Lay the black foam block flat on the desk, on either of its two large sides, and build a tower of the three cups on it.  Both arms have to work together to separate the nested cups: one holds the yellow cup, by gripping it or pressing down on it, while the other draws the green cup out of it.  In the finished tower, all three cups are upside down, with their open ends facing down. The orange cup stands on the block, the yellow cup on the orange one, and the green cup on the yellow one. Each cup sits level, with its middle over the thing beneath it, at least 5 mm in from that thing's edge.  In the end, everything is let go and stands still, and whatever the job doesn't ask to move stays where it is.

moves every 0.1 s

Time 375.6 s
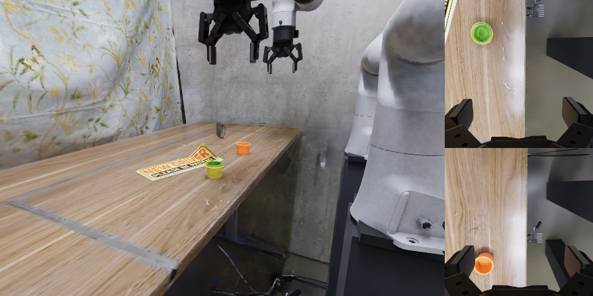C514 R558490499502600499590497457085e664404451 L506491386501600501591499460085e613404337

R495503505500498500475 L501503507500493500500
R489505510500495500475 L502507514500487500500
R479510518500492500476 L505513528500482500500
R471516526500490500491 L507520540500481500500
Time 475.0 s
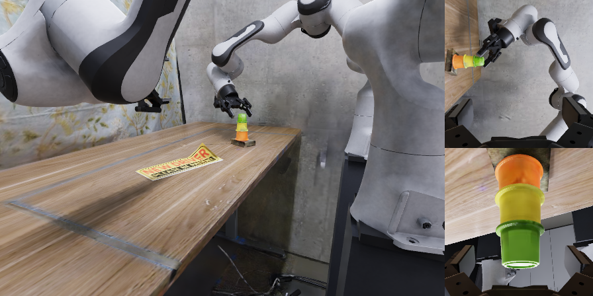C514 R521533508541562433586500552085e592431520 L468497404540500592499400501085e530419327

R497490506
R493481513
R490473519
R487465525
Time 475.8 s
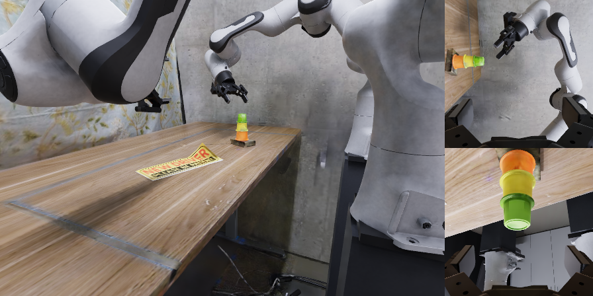C514 R517517518539564434586501551085e592431520 L468497404540500592499400501085e530419327

R487483513
R490494508498501497500
R493500504498501497500
R495504503498501497500
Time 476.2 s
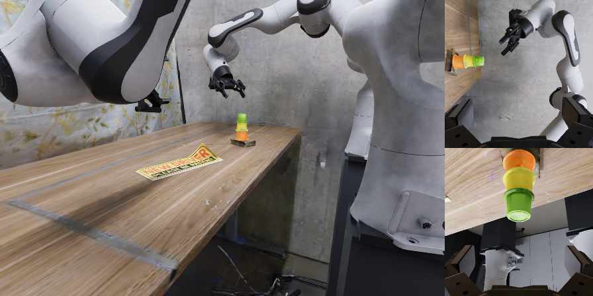C514 R515514521539565434585502552085e591431519 L468497404540500592499400501085e530419327

R496505502498501496500
R496504502498501496500
R496503502498501496500
R496503502498501497500
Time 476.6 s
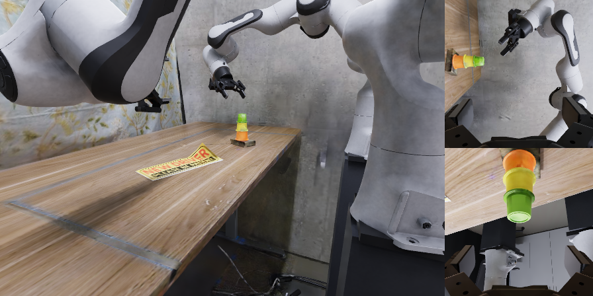C514 R515514520539564434585502552085e591432520 L468497404540500592499400501085e530419327

R496502502498501497500
R496502502498501497500
R496502502498501497500
R496502502498501497500
R497502502498501497500
R497502502498501497500
R496503503499501497500
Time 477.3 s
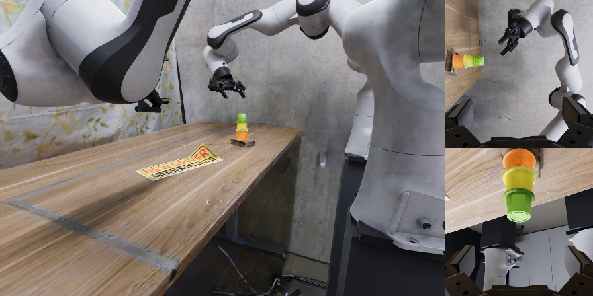C514 R515514520540563434585502552085e590432520 L468497404540500592499400501085e530419327

R496502503499502497500
R496501503500502497500
R496500503
R497500502
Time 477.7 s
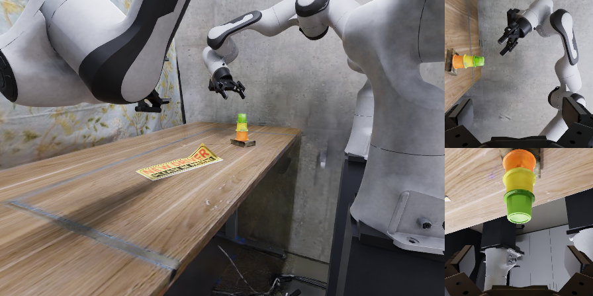C514 R514515521540563433586501552085e590433520 L468497404540500592499400501085e530419327

R497500502
R497500502
R497500502
R497500502
R497500502
R497500502
R497501502
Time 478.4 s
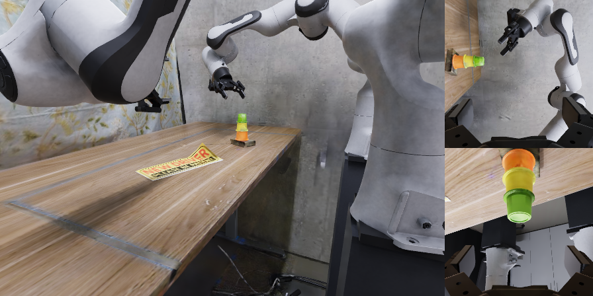C514 R514514521540563433586500551085e590434520 L468497404540500592499400501085e530419327

R498501502
R499501501
R500501501
hold
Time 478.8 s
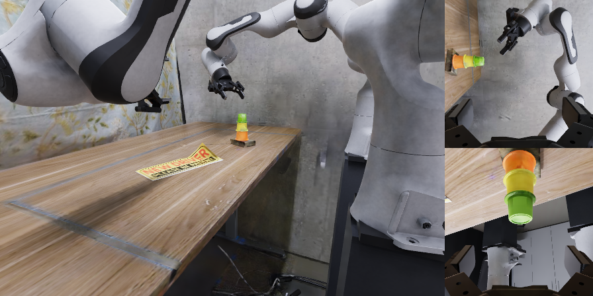C514 R514515521540562432586499551085e589435521 L468497404540500592499400501085e530419327

hold
hold
hold
hold
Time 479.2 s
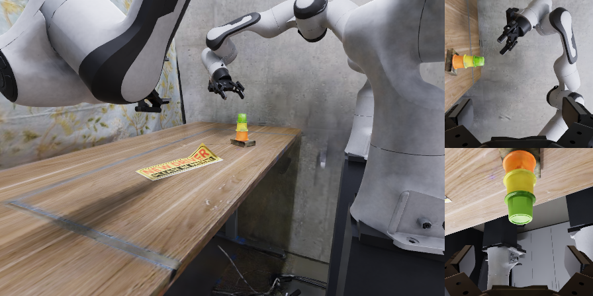C514 R514515521540562432586499551085e589435521 L468497404540500592499400501085e530419327

hold
hold
hold
hold
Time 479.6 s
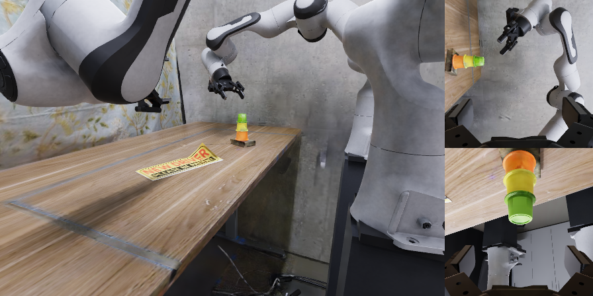C514 R514515521540562432586499551085e589435521 L468497404540500592499400501085e530419327

hold
hold
hold
hold
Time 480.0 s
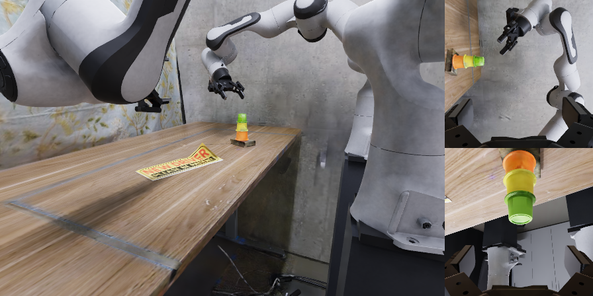C514 R514515521540562432586499551085e589435521 L468497404540500592499400501085e530419327

done
